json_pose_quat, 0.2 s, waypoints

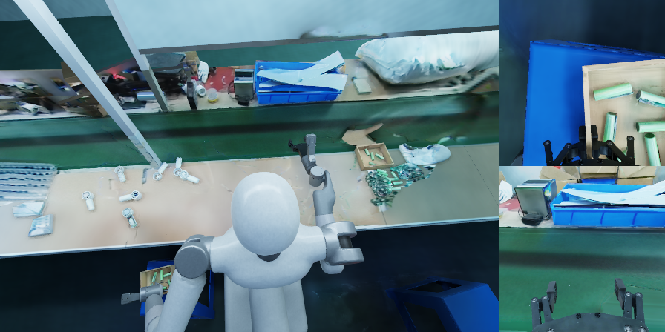R 570 -233 843, 96 12 -26, 12 -99 -2, 70. L -96 557 499, -3 25 -97, 99 13 0, 5. Camera -108 49 1897, 46 -1 -89, -7 -100 -2
{"right": {"position": [0.570, -0.233, 0.843], "rotation": [0.044, -0.793, -0.044, -0.606], "gripper": 0.070}, "left": {"position": [-0.096, 0.557, 0.499], "rotation": [0.097, -0.654, -0.745, -0.084], "gripper": 0.005}}

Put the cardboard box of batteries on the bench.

{"left": {"position": [-0.096, 0.561, 0.517], "rotation": [0.097, -0.651, -0.749, -0.083], "gripper": 0.000}}
